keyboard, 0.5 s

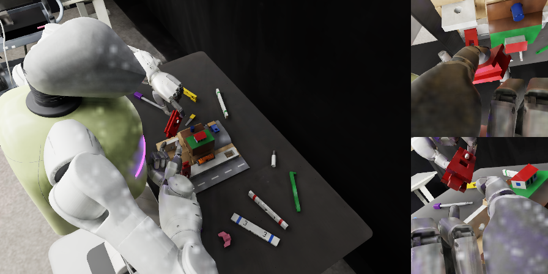R -125 857 619, 12 -30 95, 87 -43 -25, 40, tips -44 -68 202, -41 -116 200, -20 -74 103, 1 -77 96, 20 -84 87. L -104 832 730, 36 89 -29, 83 -44 -34, 23, tips -44 77 198, -42 109 198, -20 74 102, 0 76 96, 18 82 86. Camera 1023, 0 80 60, 100 0 0

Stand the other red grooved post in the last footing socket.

R> d1 r3 w8 z3 L> x23
